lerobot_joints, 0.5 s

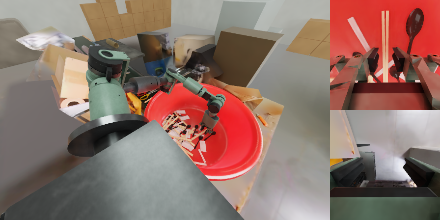R joints 148 -40 -93 -116 105 143 73, 395 -457 324, -1 0 -100, 2 -100 0, 75. L joints 24 71 -7 -81 -71 74 -69, 572 212 27, 0 0 -100, -9 -100 0, 30. Torso joints 597. Base. Head 52 49. Camera 82 48 761, 39 53 -75, 79 -61 -2
{"right_j1.pos": 148.1, "right_j2.pos": -39.8, "right_j3.pos": -93.4, "right_j4.pos": -115.6, "right_j5.pos": 104.5, "right_j6.pos": 142.5, "right_j7.pos": 73.0, "right_grip.pos": 100, "left_j1.pos": 23.8, "left_j2.pos": 70.8, "left_j3.pos": -6.5, "left_j4.pos": -80.6, "left_j5.pos": -71.2, "left_j6.pos": 74.4, "left_j7.pos": -69.4, "left_grip.pos": 40, "t1.pos": 597.0, "forward.pos": 0.0, "left.pos": 0.0, "turn_left.pos": 0.0, "pan.pos": 51.5, "tilt.pos": 48.7}

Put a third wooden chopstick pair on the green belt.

{"right_j1.pos": 148.1, "right_j2.pos": -39.8, "right_j3.pos": -93.4, "right_j4.pos": -115.6, "right_j5.pos": 104.5, "right_j6.pos": 142.5, "right_j7.pos": 73.0, "right_grip.pos": 100, "left_j1.pos": 24.0, "left_j2.pos": 70.9, "left_j3.pos": -6.4, "left_j4.pos": -80.4, "left_j5.pos": -71.1, "left_j6.pos": 74.2, "left_j7.pos": -68.9, "left_grip.pos": 7, "t1.pos": 597.0, "forward.pos": 0.0, "left.pos": 0.0, "turn_left.pos": 0.0, "pan.pos": 51.5, "tilt.pos": 48.7}
